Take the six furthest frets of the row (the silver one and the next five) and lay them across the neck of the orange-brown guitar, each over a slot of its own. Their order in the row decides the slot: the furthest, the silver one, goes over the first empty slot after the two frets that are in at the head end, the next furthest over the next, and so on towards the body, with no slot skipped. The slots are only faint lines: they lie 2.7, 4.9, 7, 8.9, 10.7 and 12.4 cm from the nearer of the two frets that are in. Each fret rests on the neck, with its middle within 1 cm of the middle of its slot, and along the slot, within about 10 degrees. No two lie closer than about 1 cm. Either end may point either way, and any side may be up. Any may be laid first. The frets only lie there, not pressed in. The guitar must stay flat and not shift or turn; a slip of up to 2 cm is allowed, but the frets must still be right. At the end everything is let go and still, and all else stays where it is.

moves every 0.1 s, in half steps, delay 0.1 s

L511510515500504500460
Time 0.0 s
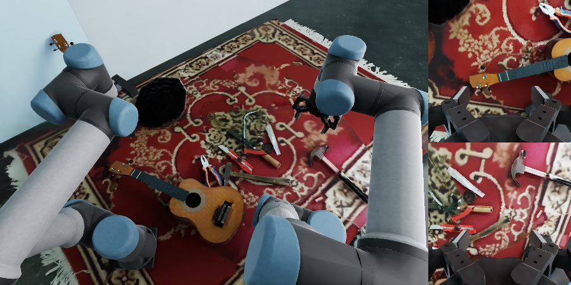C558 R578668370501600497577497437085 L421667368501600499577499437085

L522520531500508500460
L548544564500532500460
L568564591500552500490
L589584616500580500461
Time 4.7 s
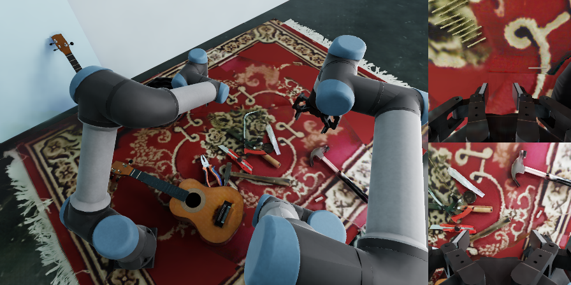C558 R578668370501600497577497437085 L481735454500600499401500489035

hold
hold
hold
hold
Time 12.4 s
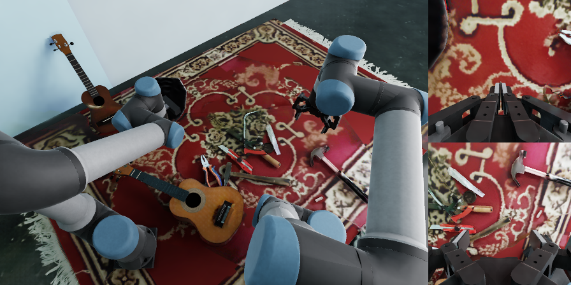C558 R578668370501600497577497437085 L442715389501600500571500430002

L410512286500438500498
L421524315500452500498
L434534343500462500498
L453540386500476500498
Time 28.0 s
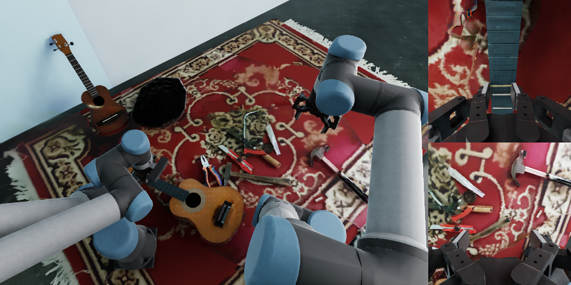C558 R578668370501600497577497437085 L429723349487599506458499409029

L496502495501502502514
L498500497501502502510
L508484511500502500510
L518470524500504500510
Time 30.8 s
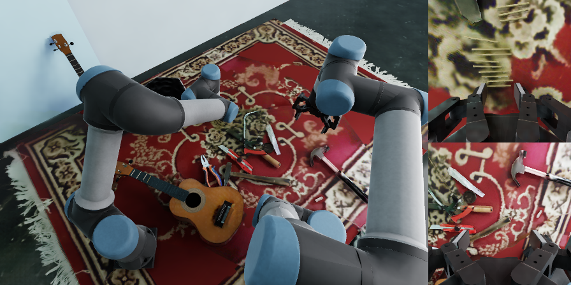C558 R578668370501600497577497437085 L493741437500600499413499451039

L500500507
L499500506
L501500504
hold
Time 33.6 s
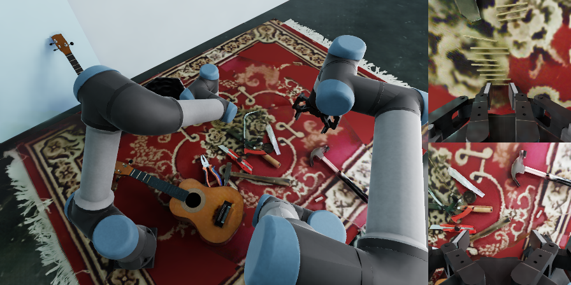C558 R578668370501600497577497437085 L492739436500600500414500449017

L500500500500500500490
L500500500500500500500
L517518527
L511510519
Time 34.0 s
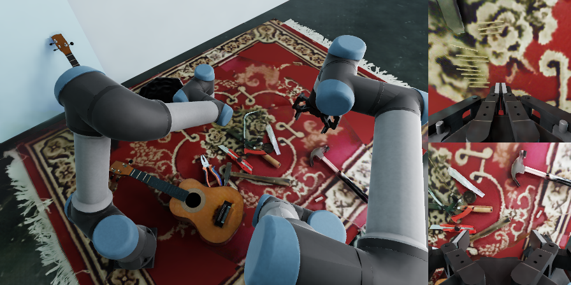C558 R578668370501600497577497437085 L487734429499600500416499445001

L507502510
L505498506
L504496505
L504496505
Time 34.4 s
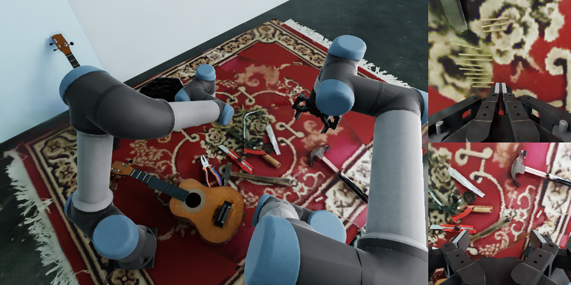C558 R578668370501600497577497437085 L488735431499600500416499446001

L502496503
L502496503
hold
hold
hold
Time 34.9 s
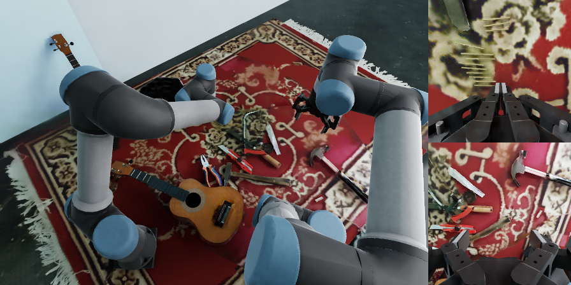C558 R578668370501600497577497437085 L489735431500600500416500446001

hold
hold
L507502510500502500539
L516502523500504500539
L523516535501506502539
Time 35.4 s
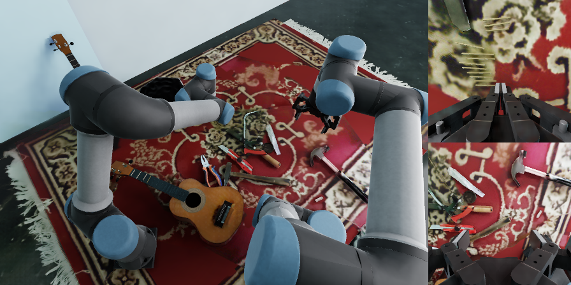C558 R578668370501600497577497437085 L489734432500600500415500447001

L528528542501508502539
L524536537503508500528
L518538529503506500514
L513532518
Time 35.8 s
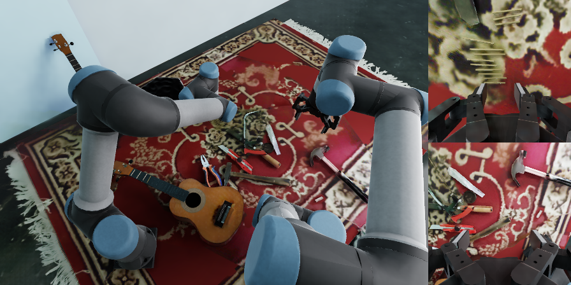C558 R578668370501600497577497437085 L492737436499600501414500449040

L508526511
L505518506
L504510502
L504506502
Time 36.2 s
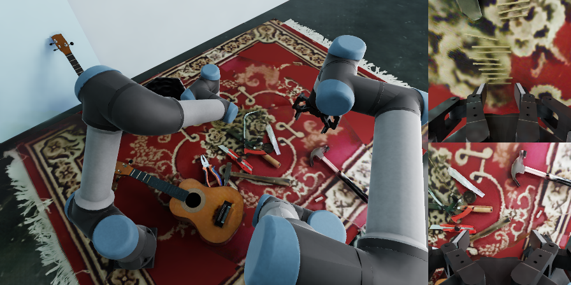C558 R578668370501600497577497437085 L493740437499600501413500450040

L503504500
hold
hold
hold
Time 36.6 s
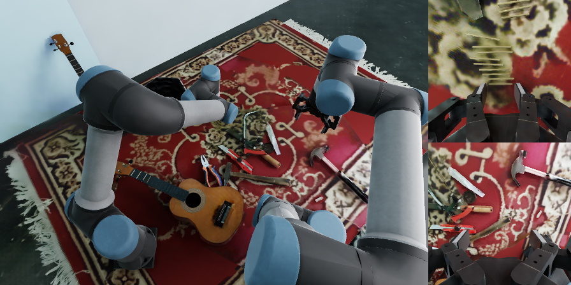C558 R578668370501600497577497437085 L493741438499600501413500450040

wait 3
L496504498
L496506498498502501500
L496510498
L496512498
L496510498
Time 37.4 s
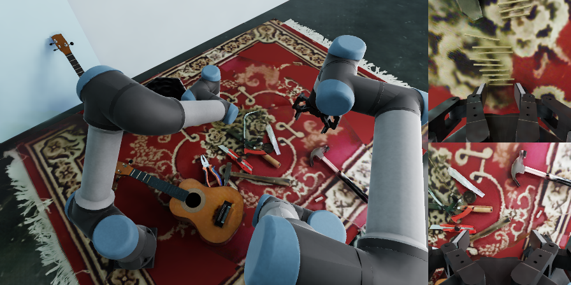C558 R578668370501600497577497437085 L493741438499600501413500451040

L497508500
L497506500
L497504500500502500500
L497504500
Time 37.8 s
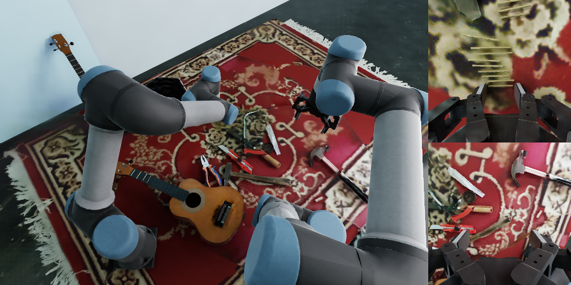C558 R578668370501600497577497437085 L493742437499600501413500451040

hold
hold
hold
hold
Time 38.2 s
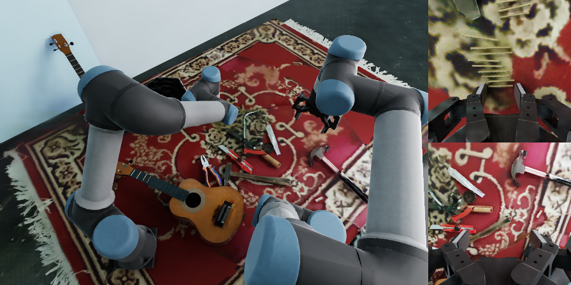C558 R578668370501600497577497437085 L493742437499600501412500452040

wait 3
L497500500
L497500500500500503500
L497500500500500503495
L497498500500500503495
L497498500498500501490
L497498500498500501490
L496500498498500501493
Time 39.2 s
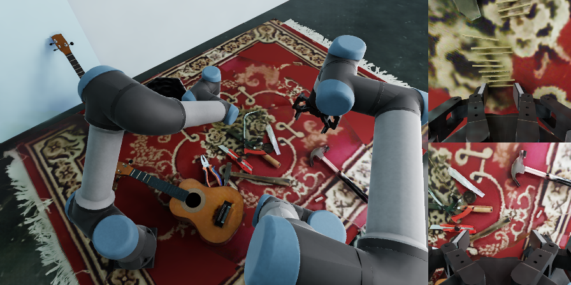C558 R578668370501600497577497437085 L493742438499600502412500452035

L496500498498500501495
L496500498
L496500498
L496500498
L496500498
L496500498
L496500498
L496496498
L496492498
L491472491498498501468
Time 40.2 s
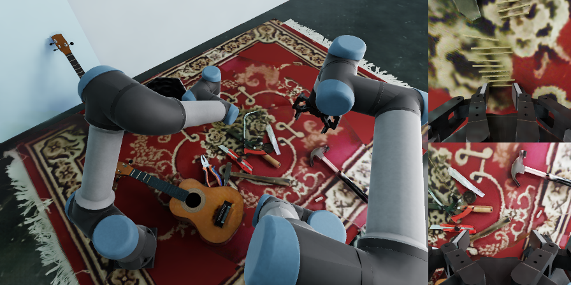C558 R578668370501600497577497437085 L493742438499600501412500452032

L487454485498496501468
L465426449501490502468
L444406415502484503490
L417402375505474504490
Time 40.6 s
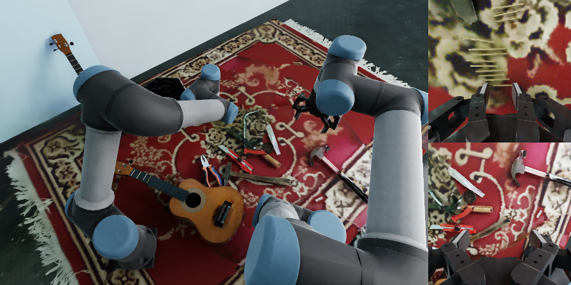C558 R578668370501600497577497437085 L491738435498600501413499451032

L398402344505468504490
L384412322506462505490
L376422311506458505490
L371434304507456507490
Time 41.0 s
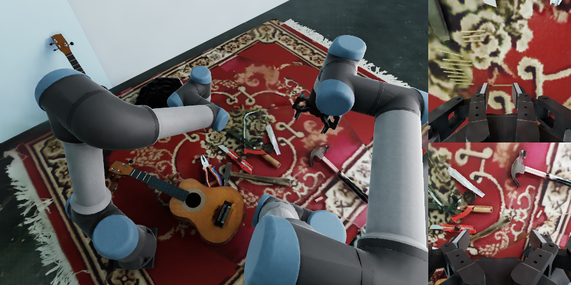C558 R578668370501600497577497437085 L478726415495600502421498439032

L369444298507454507490
L368454297507454507490
L367462295507454507490
L364472295509454506490
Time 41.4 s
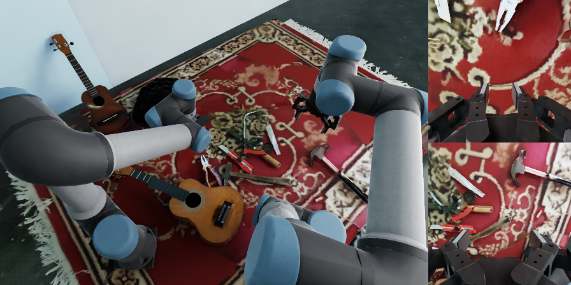C558 R578668370501600497577497437085 L465719394492600504432498427032

L364480295509456506490
L367492298506458505490
L369502301506462505490
L385516327505470504490
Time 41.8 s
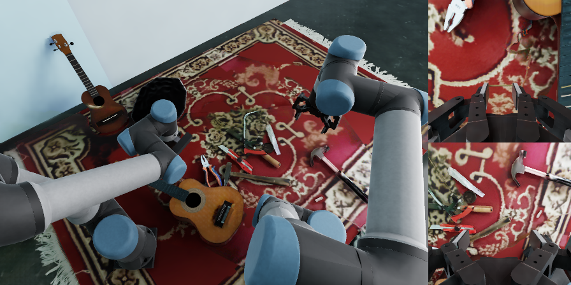C558 R578668370501600497577497437085 L449716370489599506446499416032

L401528352505478504490
L426534391504486502490
L448538424501492502490
L466534453
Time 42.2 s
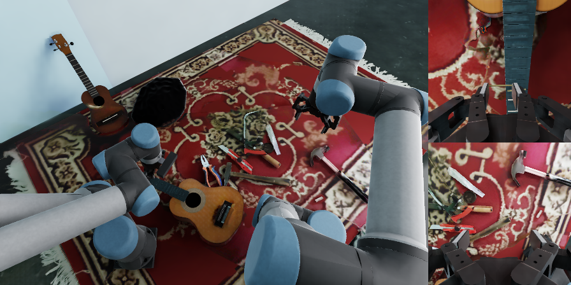C558 R578668370501600497577497437085 L437719351487599506455500411032

L480528472
L489518485
L494510492
L498506497
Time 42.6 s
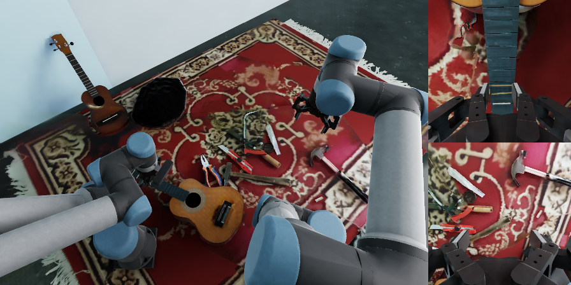C558 R578668370501600497577497437085 L434722347486599506456499410032

hold
hold
hold
hold
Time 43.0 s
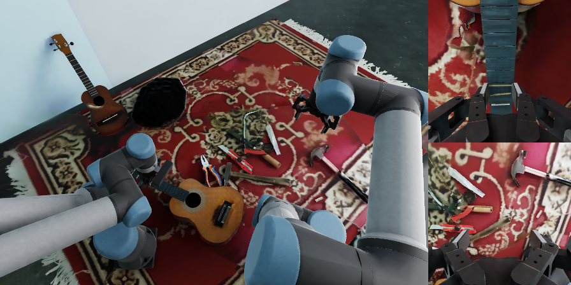C558 R578668370501600497577497437085 L433723346486599506456499410032

hold
L500498500500498500514
L500498500500498500509
L509484513500500500509
L518470524500502500509
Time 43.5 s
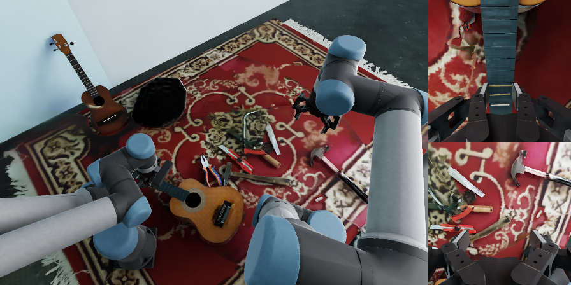C558 R578668370501600497577497437085 L434723346486599506457499410032

L546460568499508498509
L572456606498516497500
L598464646498524497500
L616474675496530495500
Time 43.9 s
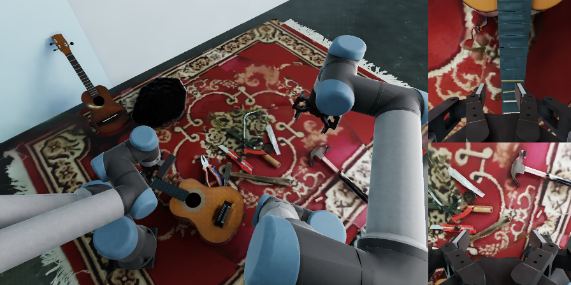C558 R578668370501600497577497437085 L438719353487599506455499411041

L629488693495534494500
L633500702495538494500
L637512707494540492500
L638520709493542493500
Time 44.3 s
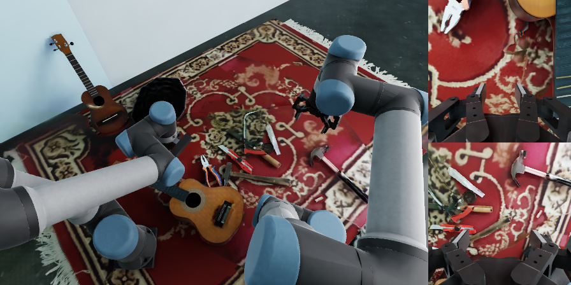C558 R578668370501600497577497437085 L453716374490599505443499418041

L638530709493544493500
L637536707493544493500
L636548705494544492500
L634556704494542492500
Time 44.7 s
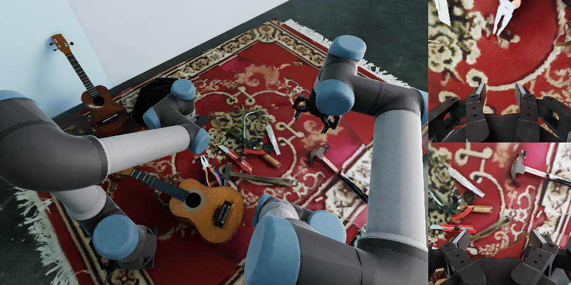C558 R578668370501600497577497437085 L469719398494600504429498429041

L629572696495538494500
L624584686495536494500
L603594657496528495500
L585598628498522497500
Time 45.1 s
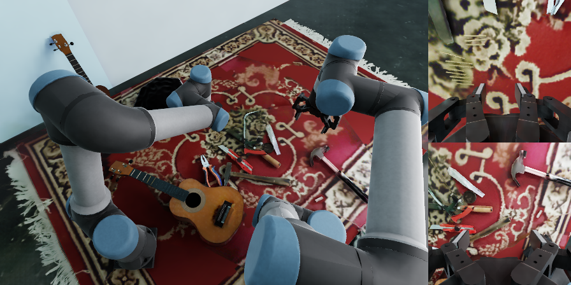C558 R578668370501600497577497437085 L485726422497600502419499442041

L559588588499514498500
L538576559499508498500
L523556535
L512542521
